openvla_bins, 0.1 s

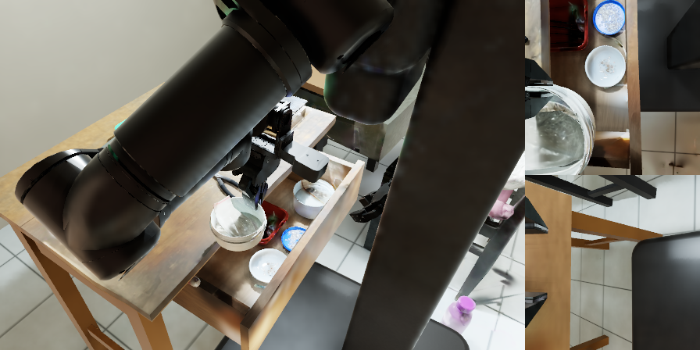R 264 94 1074, -55 31 77, -56 55 -62, 57. L -18 53 792, -9 76 64, -56 49 -67, 5. Camera 642, 0 -75 -66

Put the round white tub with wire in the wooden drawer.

128 128 128 128 128 128 136 132 139 131 128 128 128 0
